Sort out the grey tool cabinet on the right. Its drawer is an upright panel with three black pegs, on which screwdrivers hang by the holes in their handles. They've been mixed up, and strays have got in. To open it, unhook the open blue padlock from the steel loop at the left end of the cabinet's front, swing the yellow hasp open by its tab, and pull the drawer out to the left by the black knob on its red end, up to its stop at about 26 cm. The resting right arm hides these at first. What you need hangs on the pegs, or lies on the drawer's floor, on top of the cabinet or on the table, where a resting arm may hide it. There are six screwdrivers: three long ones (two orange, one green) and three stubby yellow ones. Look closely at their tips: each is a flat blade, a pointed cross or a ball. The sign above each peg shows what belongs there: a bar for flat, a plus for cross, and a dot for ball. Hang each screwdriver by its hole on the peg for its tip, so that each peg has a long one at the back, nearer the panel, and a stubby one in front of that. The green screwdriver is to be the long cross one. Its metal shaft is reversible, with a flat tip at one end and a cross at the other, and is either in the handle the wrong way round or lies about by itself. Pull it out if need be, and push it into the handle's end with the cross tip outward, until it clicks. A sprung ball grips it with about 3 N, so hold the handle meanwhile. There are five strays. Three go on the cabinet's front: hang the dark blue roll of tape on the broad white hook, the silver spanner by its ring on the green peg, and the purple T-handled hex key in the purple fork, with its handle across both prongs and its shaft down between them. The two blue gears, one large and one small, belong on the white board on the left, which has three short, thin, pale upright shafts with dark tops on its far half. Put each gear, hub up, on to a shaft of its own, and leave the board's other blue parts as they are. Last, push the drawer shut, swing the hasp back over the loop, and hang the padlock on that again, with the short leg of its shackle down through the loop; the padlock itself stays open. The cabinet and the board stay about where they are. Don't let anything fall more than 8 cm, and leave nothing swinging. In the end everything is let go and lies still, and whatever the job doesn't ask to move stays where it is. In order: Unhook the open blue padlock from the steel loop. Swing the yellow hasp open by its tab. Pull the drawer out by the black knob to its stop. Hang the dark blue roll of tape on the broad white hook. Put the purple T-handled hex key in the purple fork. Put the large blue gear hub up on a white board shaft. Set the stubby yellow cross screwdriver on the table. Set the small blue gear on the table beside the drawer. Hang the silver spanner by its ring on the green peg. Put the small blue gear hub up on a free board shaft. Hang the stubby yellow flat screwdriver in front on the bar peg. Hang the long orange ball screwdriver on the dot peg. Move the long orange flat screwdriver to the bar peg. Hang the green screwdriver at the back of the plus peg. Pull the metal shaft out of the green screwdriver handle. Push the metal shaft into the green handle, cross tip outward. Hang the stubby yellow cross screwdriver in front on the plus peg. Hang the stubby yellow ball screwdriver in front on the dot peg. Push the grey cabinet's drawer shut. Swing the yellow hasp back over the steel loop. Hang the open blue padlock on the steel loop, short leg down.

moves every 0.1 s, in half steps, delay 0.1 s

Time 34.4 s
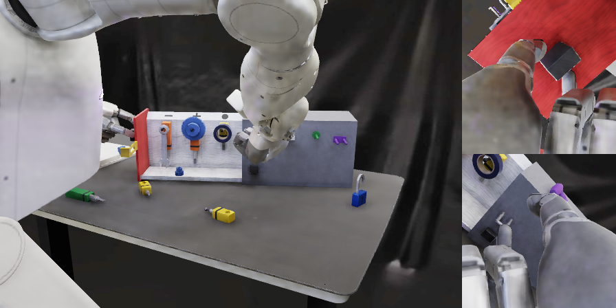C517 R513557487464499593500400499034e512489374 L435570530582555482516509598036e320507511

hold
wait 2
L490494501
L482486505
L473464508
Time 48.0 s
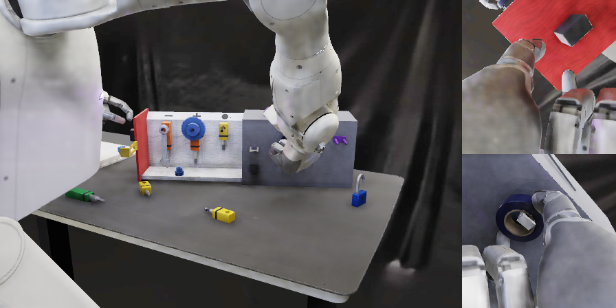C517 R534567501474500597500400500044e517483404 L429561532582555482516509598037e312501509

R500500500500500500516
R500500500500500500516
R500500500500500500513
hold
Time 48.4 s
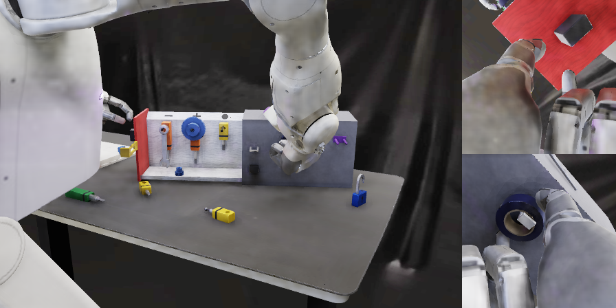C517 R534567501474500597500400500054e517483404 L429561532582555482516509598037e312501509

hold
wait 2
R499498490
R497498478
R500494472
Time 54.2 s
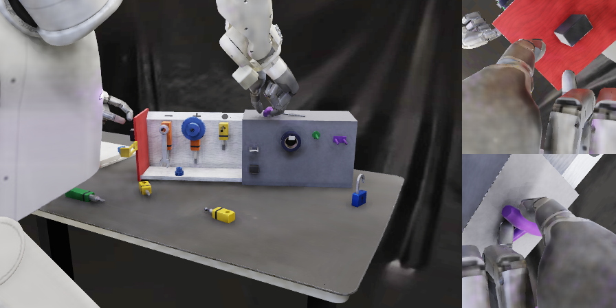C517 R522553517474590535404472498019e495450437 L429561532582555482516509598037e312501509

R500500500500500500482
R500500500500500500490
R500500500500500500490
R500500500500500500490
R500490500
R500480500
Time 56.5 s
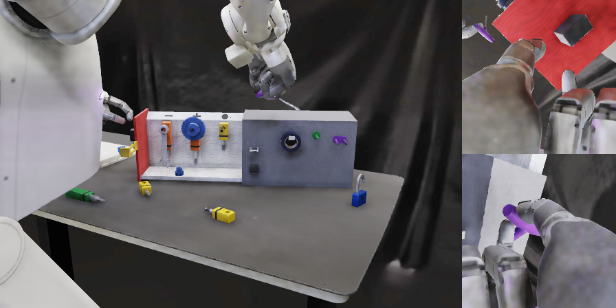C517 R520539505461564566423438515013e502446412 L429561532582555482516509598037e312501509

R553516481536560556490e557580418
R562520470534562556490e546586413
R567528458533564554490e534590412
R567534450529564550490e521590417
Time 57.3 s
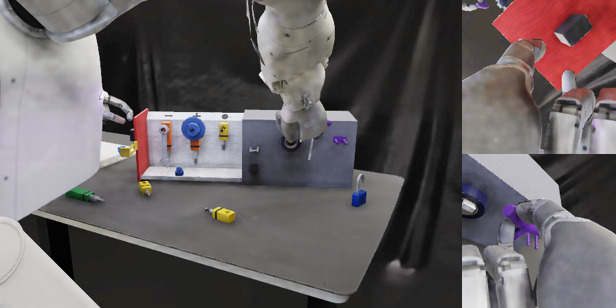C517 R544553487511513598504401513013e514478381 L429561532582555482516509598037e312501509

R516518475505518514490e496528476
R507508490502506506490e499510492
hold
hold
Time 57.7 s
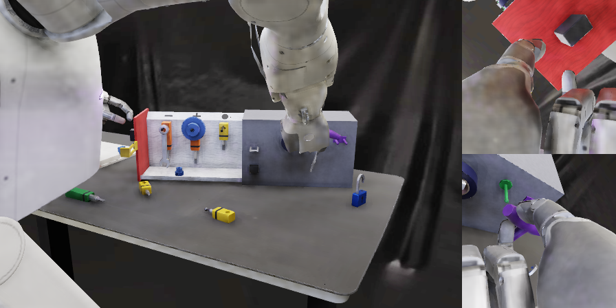C517 R546555484518512598511401510013e513483377 L429561532582555482516509598037e312501509

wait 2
R502500500502502498490e500502500
R506500502e502502502
R510500505502502494490e502502506
R515500509503502488490e503502510
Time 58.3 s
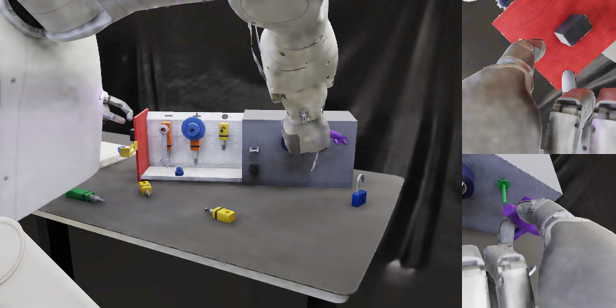C517 R547555485519510598509401508013e514484378 L429561532582555482516509598037e312501509

R519502511505502486490e505504514
R519504511507502486490e505508516
R517504513507502486490e505510516
R517506515507504484490e505514518
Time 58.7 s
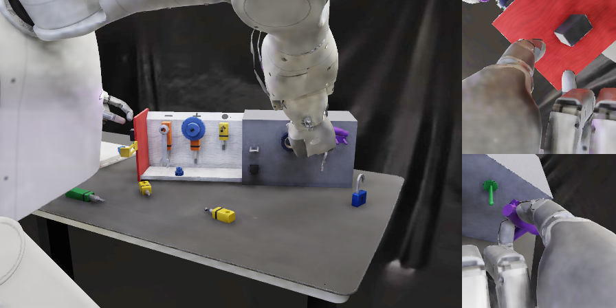C517 R551555487521504598500400504013e515485381 L429561532582555482516509598037e312501509

R515510515509504485490e505518520
R513512513509504487490e505520518
R511516509509506489490e503524516
R509514509511506489490e503526514
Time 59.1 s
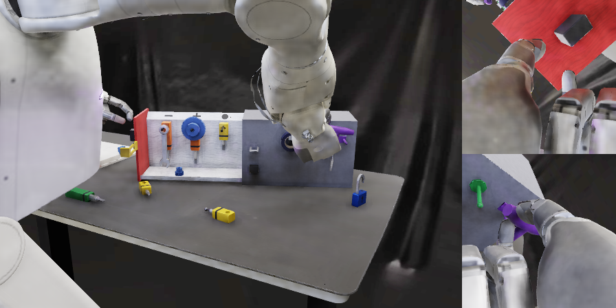C517 R554557490525496597490401498013e516489385 L429561532582555482516509598037e312501509

R508520503511506491490e501528512
R508518501510508493490e499528510
R506520496507508492490e499526508
R506516494507508492490e498524504
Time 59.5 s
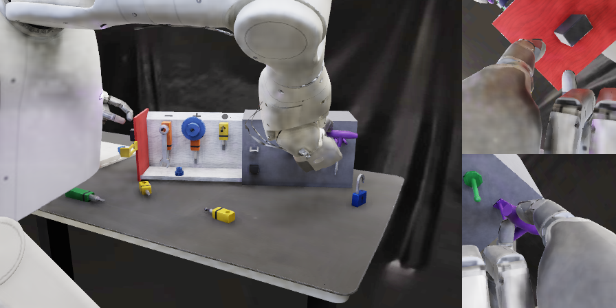C517 R557561491530486594482402491013e516495387 L429561532582555482516509598037e312501509

R507514492506508496490e498520502
R505510492504506498491e498514502
R502506496e498508500
Re500504502
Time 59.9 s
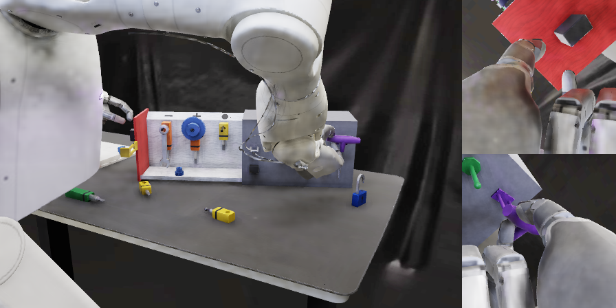C517 R558563490533482593480403489013e515498387 L429561532582555482516509598037e312501509

hold
hold
hold
hold
hold
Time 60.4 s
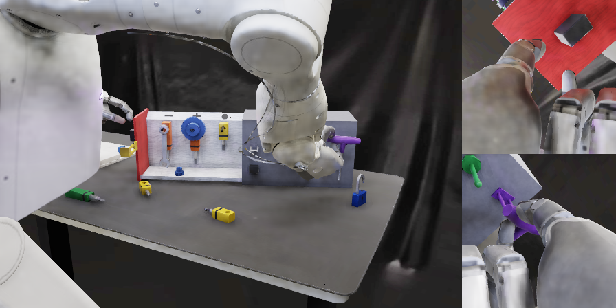C517 R558563490533482593480403488013e515498388 L429561532582555482516509598037e312501509

hold
R502500506
R501498512498498500491
R499500516
R501500516
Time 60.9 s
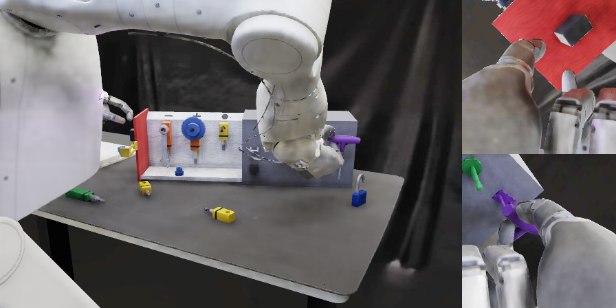C517 R558563491532483593480403489013e516499389 L429561532582555482516509598037e312501509

R501500512
R501500510
R499500512
R499500512
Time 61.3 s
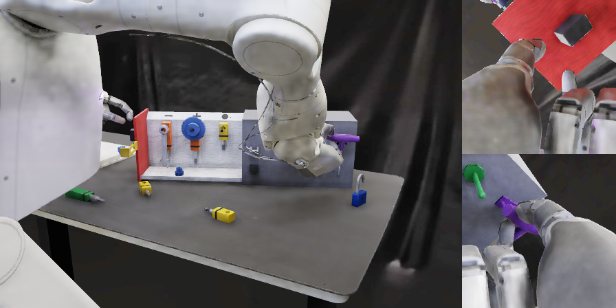C517 R558563494532483593480403489013e516499391 L429561532582555482516509598037e312501509

R501500508
R499500508
R499500508
R499500508
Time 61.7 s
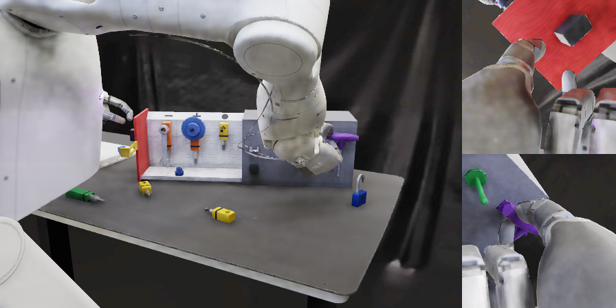C517 R558563496532483593480403489013e516500392 L429561532582555482516509598037e312501509

R499500508
R499500508
R502500506
R502500506
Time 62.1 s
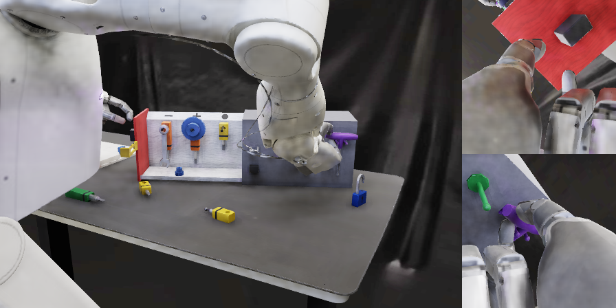C517 R558563497532483593480403489013e516500394 L429561532582555482516509598037e312501509

R500500506
R499500508
R501500508
R502500506
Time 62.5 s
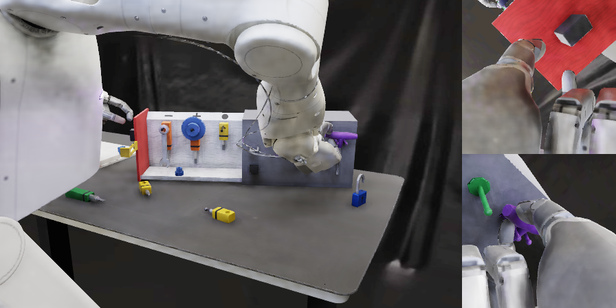C517 R558563499532483593480403489013e516500395 L429561532582555482516509598037e312501509

R500500506e498510498
Re498508496
hold
hold
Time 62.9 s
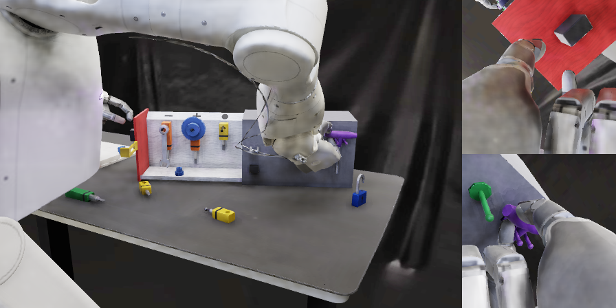C517 R558563500532483593480403489013e516502395 L429561532582555482516509598037e312501509

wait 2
R502506500496498498491
R504510502496496494491
R500506502
hold
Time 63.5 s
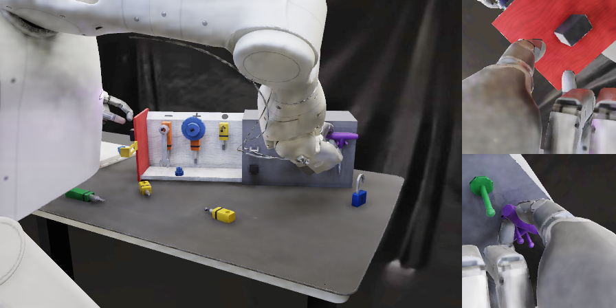C517 R559564500530483594477403490013e516502395 L429561532582555482516509598037e312501509

R500500500500500500518
R500500500500500500518
R500500500500500500512
hold
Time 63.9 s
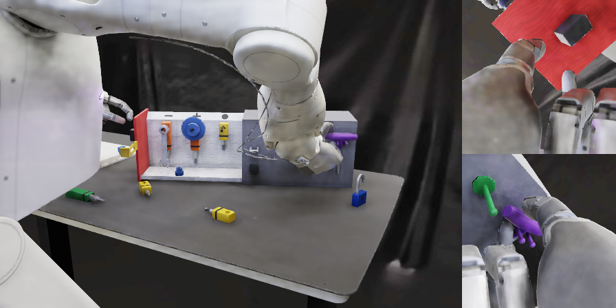C517 R559564500530483594477403490024e516502396 L429561532582555482516509598037e312501509

hold
hold
hold
R499500490
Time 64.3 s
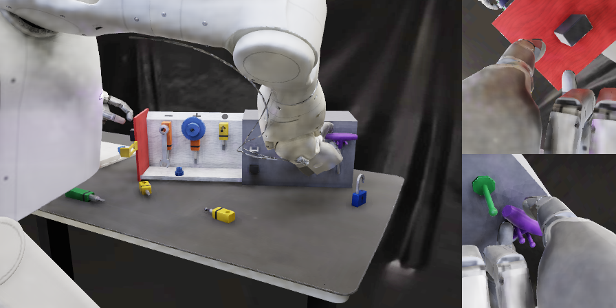C517 R559564500530483594477403490025e516502395 L429561532582555482516509598037e312501509

R497498478
R500496472
R500494472
R500492472
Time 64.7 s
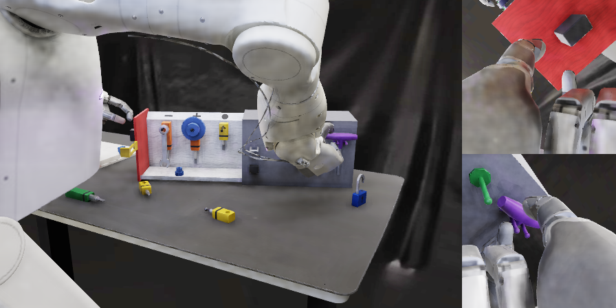C517 R558564496530484594478403490025e516501392 L429561532582555482516509598037e312501509

R500494474
R499494478
R501496488
R488468471
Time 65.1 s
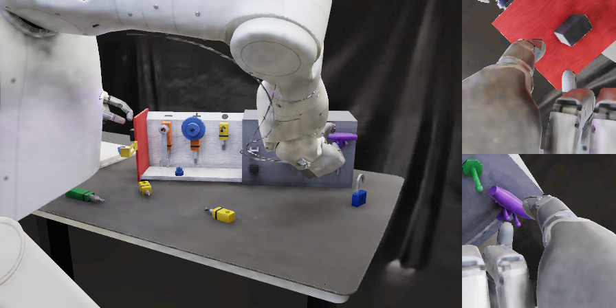C517 R558562490530484594478403490025e515498385 L429561532582555482516509598037e312501509

R475438450
R490460465
R501492490
hold
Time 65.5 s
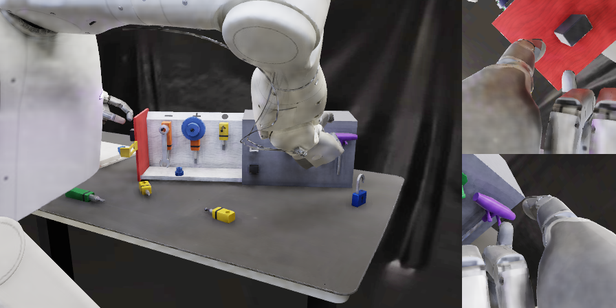C517 R555555484530483594477403490025e513494378 L429561532582555482516509598037e312500509

hold
L500468500500500500509
L500434500500500500509
L500424504
L498426504
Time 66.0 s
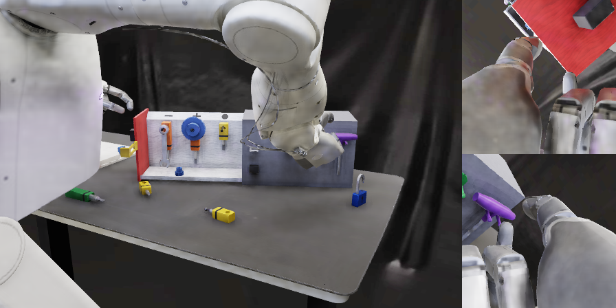C517 R555555484530483594477403490025e513494378 L429551531582555482516509598044e309496507

L498426502
L500426500
L500424502
L500426502
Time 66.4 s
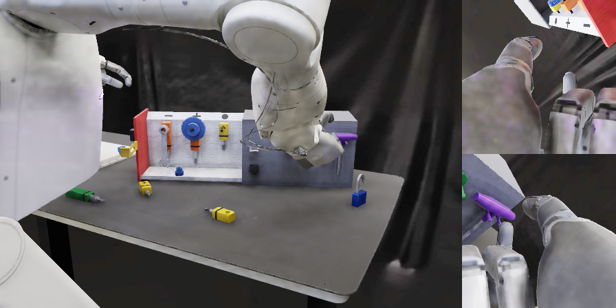C517 R555555484530483594477403490025e513494378 L429534531582555482516509598045e305491505

L500458502
L498490502
hold
hold
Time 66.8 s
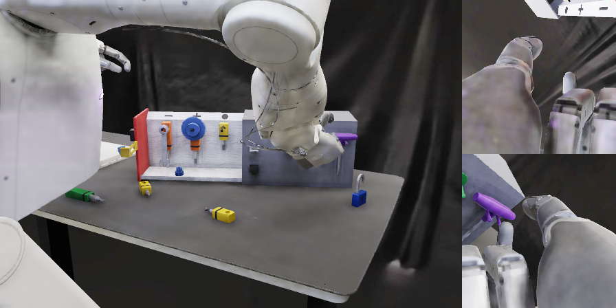C517 R555555484530483594477403490025e513494378 L429529532582555482516509598045e304490505

hold
L506502494502504502500e504500504
L521512483506512506500e517504515
L538526468513524513500e534508526
L553540453521536517500e550510537
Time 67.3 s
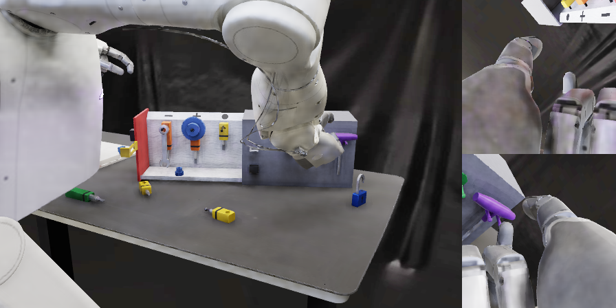C517 R555555484530483594477403490025e513494378 L434532528577560477525505597045e309490508

L562552442527544524500e567510544
L565564432534552530500e583508547
L563574432542558535500e597504546
L558582436550560537500e611500543
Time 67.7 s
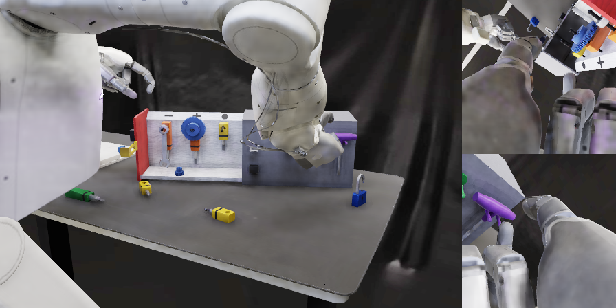C517 R555555484530483594477403490025e513494378 L447546515550582471560491579045e326492517

L554586445558560540500e620496534
L549582461564558540500e627492524
L543572479570554541500e627486512
L542556497574550537500e626482500
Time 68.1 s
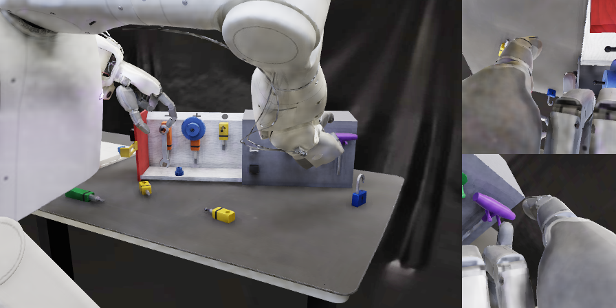C517 R555555484530483594477403490025e513494378 L457564507513599503591487540045e351490522

L547538511576546531500e621480488
L551516519574540527500e612480479
L553498519571534521500e598482472
L551486517563526514500e582484471
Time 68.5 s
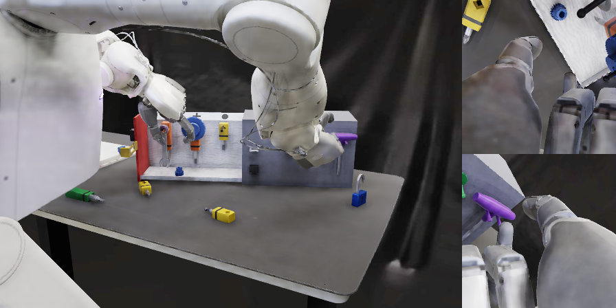C517 R555555484530483594477403490025e513494378 L467569511502584555600495505045e374486519

L545480511552520509500e566486472
L538478506538516504500e548488477
L522486503522510501500e525494488
L508496501508502501500e508498495
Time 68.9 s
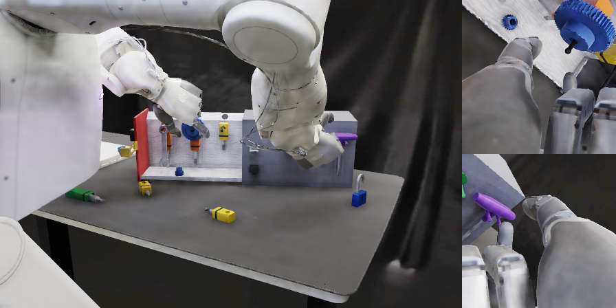C517 R555555484530483594477403490025e513494378 L474565513506566575600499493045e385484514

hold
hold
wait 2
L499500518e496496502
L499502548e490492505
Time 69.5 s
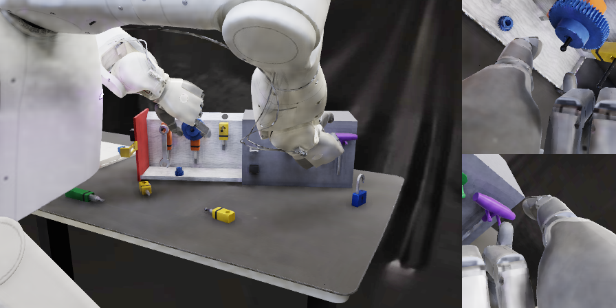C517 R555555484530483594477403490025e513494378 L475565515506564576600500492045e386483514

L500500554500498502500e490492505
L500500526e496496502
L500500504
hold
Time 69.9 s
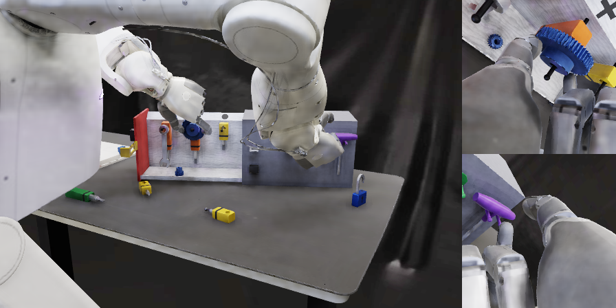C517 R555555484530483594477403490025e513494378 L475565522505564577600501493045e385483515

hold
hold
L500500500500500500460
L500500500500500500460
L500500500500500500472
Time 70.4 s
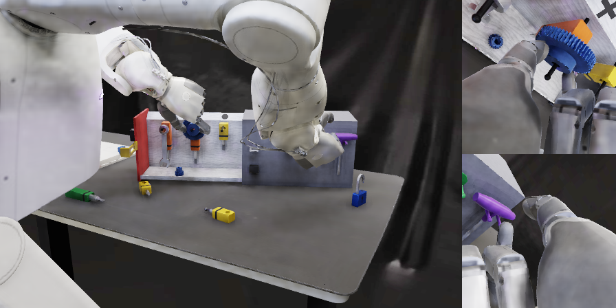C517 R555555484530483594477403490025e513494378 L475565522505564577600501493031e385482515

L500500500500500500472
L500500500500500500472
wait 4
L500498498
L500498496502500500490
L499500486
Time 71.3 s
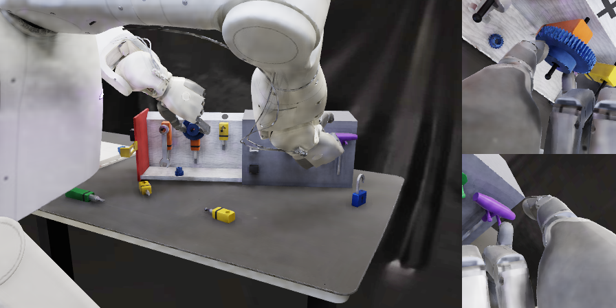C517 R555555484530483594477403490025e513494378 L475565521504564577600501494031e385483515

L498500476
L498500474
L500500474
L499500482
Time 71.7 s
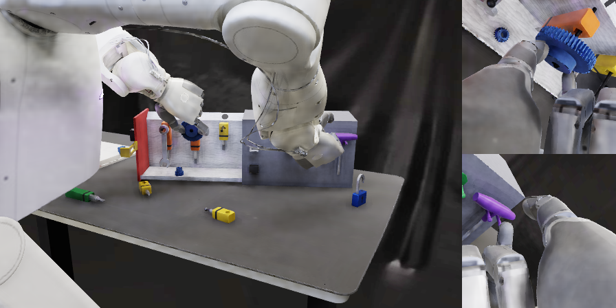C517 R555555484530483594477403490025e513494378 L474565516504563577600501494031e385484514

L499500484e496516502
L499500482e496518502
L499502482
L499500484
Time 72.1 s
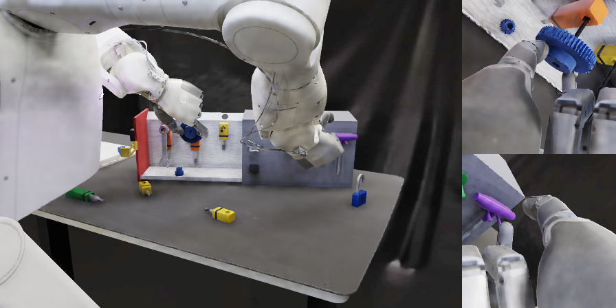C517 R555555484530483594477403490025e513494378 L474565513504563577600501494031e385486514

L499500486
L499500486
L499500486
L501500492
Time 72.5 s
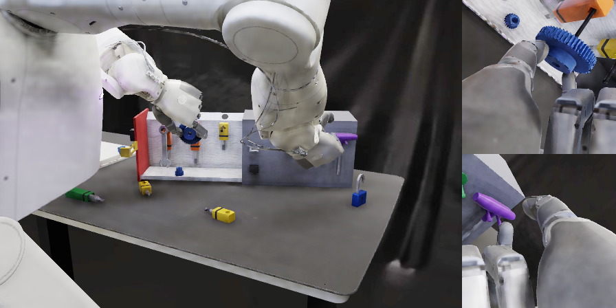C517 R555555484530483594477403490025e513494378 L474565510504563577600501493031e386486514

L495484484
L488470473
L493482484
L498496498
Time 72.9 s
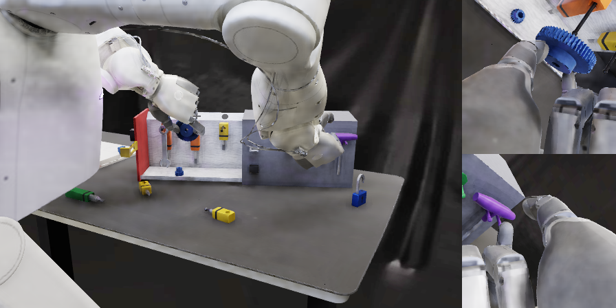C517 R555555484530483594477403490025e513494378 L472561506505564577600501493031e385485514

hold
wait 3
L500502498496498500490e498504502
L500508496482492501490e490514505
L503514492462484502490e479528509
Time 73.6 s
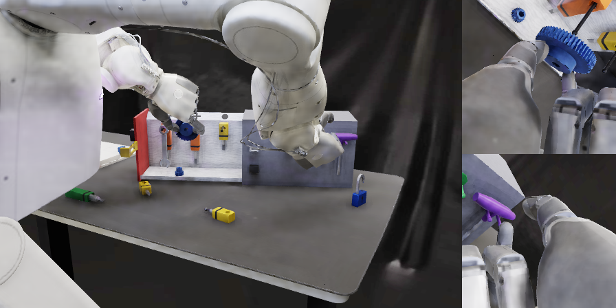C517 R555555484530483594477403490025e513494378 L472562506503566575600501495031e384486515

L505516490444478500490e469540512
L505512490430474497490e459548513
L507502492420472493490e451556513
L510486501413472486490e443560508
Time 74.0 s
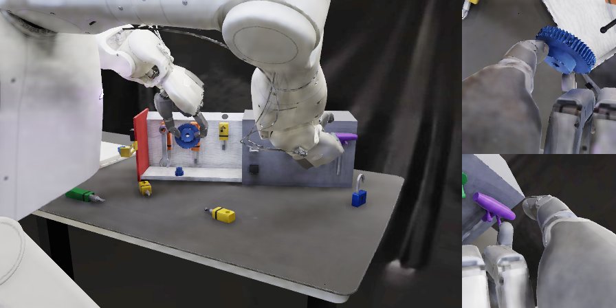C517 R555555484530483594477403490025e513494378 L473564504494593538599501511031e377495517

L509466519411472480490e438560504
L503448542414472472490e434560500
L496434566418470463490e430556495
L480432589428472459490e430548491
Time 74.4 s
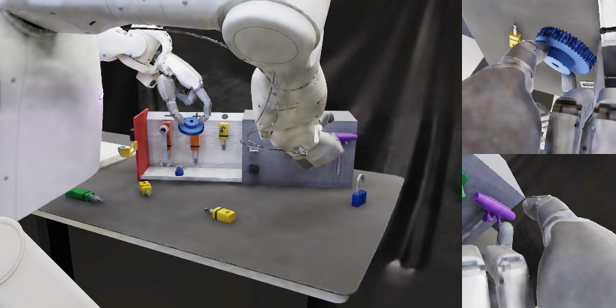C517 R555555484530483594477403490025e513494378 L475555510511595472595498532031e364507518

L465434604441472458490e437542488
L455438605453472459490e443534486
L450450597464476464490e453526487
L455464577478482472490e465518490
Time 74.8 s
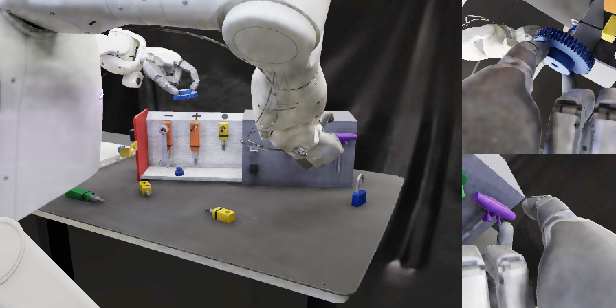C517 R555555484530483594477403490025e513494378 L466539534550564442582486555032e350516516

L471480546487490485490e480510495
L489492515494496496490e494504498
L498498502
hold
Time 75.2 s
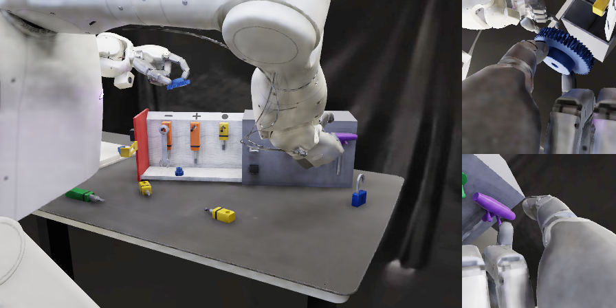C517 R555555484530483594477403490025e513494378 L463536539557558441579484560032e346518514

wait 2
L476526536498490502490e486500499
L404594626491460513490e450498495
L296662715486424525490e409494486
L350608643493448518490e437496488
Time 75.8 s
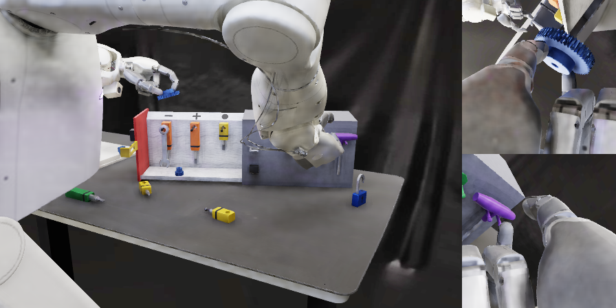C517 R555555484530483594477403490025e513494378 L441555565567560457557495582032e339517513

L290608643497442522490e433490484
L339578606499456516490e451492487
L256586618502442526490e435484480
L183582628506428528490e423476475
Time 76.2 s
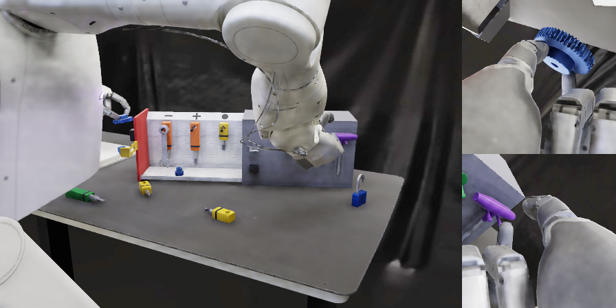C517 R555555484530483594477403490025e513494378 L401574590570569482523501597032e325515510

L281548576505454522490e449482483
L402512528503480510490e478492493
L447508515502490504490e490496495
L476504506
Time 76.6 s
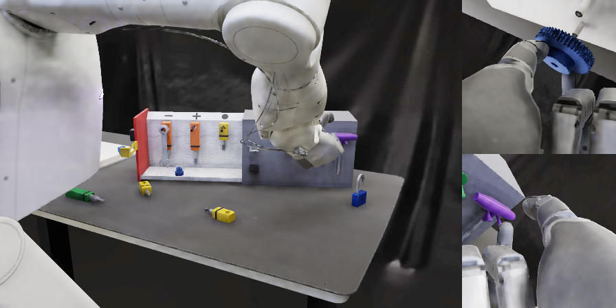C517 R555555484530483594477403490025e513494378 L365581602563578502498500600032e317513507

L504500498
hold
hold
hold
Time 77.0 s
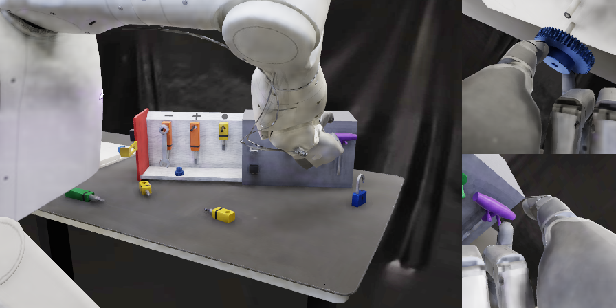C517 R555555484530483594477403490025e513494378 L366581602563577501499500600032e317513507

L503512492e496502496
L508534474500500502490e491508489
L508538470e489508489
L503518484e492504493
L500502496
